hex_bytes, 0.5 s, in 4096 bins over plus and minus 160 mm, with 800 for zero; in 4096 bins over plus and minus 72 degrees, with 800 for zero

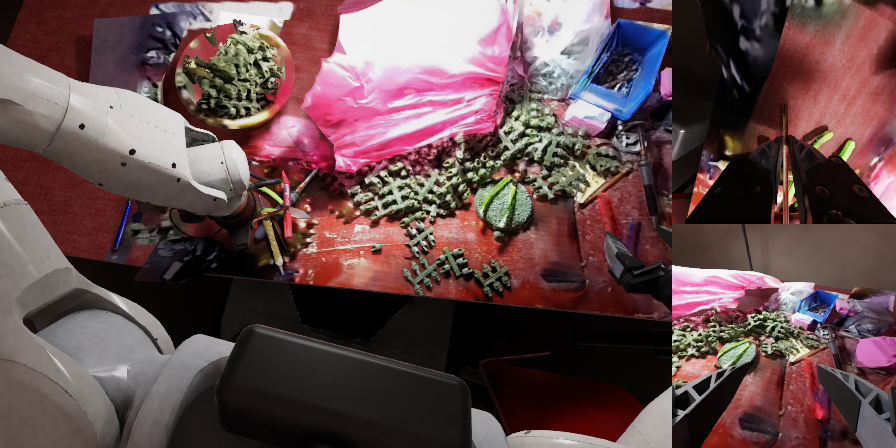R 473 651 141, -9 58 81, 99 -2 13, 80. L -170 782 203, -1 100 0, -25 0 97, 5. Camera 810, 0 97 25, 100 0 0

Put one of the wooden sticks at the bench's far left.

80080080080080080002080780571E8038017FCFFF
